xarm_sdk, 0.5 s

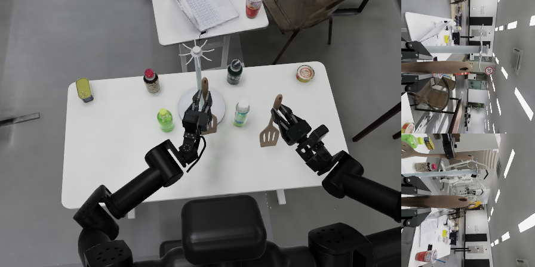R 479 -255 303, 87 49 5, 50 -87 -3, 21. L 555 -11 312, 95 -32 2, -32 -95 4, 23. Camera 57 33 1269, 35 -2 -94, -9 -100 -1
right.set_servo_cartesian([479.1, -254.9, 302.5, -32.7, -86.6, -117.6])
right.set_gripper_position(165)
left.set_servo_cartesian([555.5, -10.6, 312.2, 67.1, -87.7, 94.0])
left.set_gripper_position(181)

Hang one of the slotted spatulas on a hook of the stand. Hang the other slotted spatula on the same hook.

right.set_gripper_position(0)
left.set_servo_cartesian([575.6, 4.9, 343.0, 83.9, -87.9, 77.1])
left.set_gripper_position(0)
